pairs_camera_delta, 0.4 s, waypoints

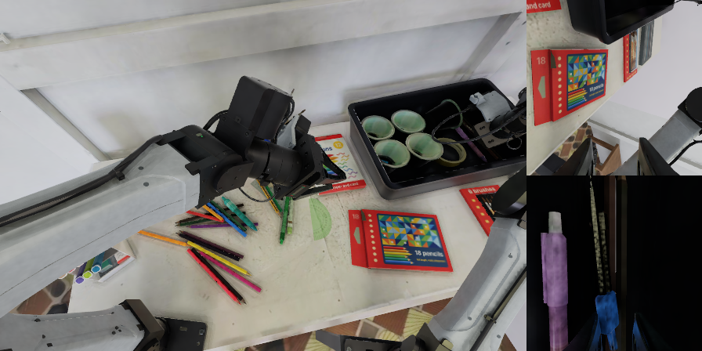R 612 -110 659, 32 7 94, 87 -42 -27, 23. L 118 6 407, 87 20 45, 49 -49 -72, 30. Camera 567, -4 -51 -86

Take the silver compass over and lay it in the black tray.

R: position x=-24 y=-44 z=-75 rotation rx=+4.7 ry=-0.9 rz=-0.3 grip=+1 | L: position x=+0 y=+0 z=+0 grip=+1
